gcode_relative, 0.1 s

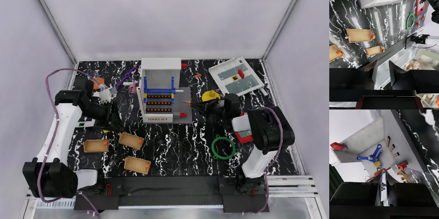R 356 -118 104, 61 71 -35, -51 1 -86, 8. L 186 201 210, 13 -63 -77, -18 -78 61, 32. Camera -183 11 959, 52 1 -86, 0 -100 -1

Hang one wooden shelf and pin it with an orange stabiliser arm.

T1 G91 G1 X0.0 Y0.0 Z0.0 A0.0 B0.0 C0.0 S0.0
T2 G91 G1 X-4.9 Y1.4 Z-4.8 A1.2 B-2.5 C-3.3 S31.9
